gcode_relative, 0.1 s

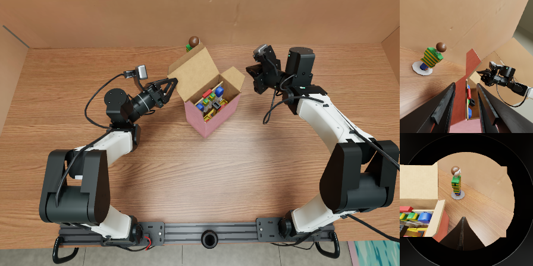R 501 -144 175, 68 56 -47, 65 -76 3, 0. L 444 109 205, 66 -75 0, -51 -45 74, 39. Camera 55 32 784, 35 -1 -94, -3 -100 0

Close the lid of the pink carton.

T1 G91 G1 X0.0 Y0.1 Z-0.5
T2 G91 G1 X0.0 Y0.0 Z0.0 A0.0 B0.0 C0.0 S39.9
